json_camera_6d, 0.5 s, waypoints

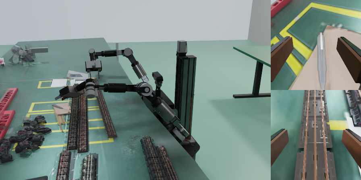R -354 -112 2607, 17 84 -52, -98 7 -20, 64. L -516 59 2044, -78 38 50, 56 7 83, 52. Base. Camera 835, 0 -94 -34
{"right": {"position": [-0.354, -0.112, 2.607], "rotation": [0.131, -0.544, -0.829, -0.977, 0.070, -0.201], "gripper": 0.064}, "left": {"position": [-0.516, 0.059, 2.044], "rotation": [-0.281, -0.922, 0.266, 0.558, 0.068, 0.827], "gripper": 0.052}, "base": [0.000, 0.000, 0.000]}

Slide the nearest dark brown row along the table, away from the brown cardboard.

{"right": {"position": [-0.354, -0.096, 2.613], "rotation": [0.132, -0.544, -0.829, -0.977, 0.069, -0.201], "gripper": 0.063}, "left": {"position": [-0.516, 0.059, 2.045], "rotation": [-0.282, -0.922, 0.266, 0.558, 0.068, 0.827], "gripper": 0.052}, "base": [0.000, 0.000, 0.000]}
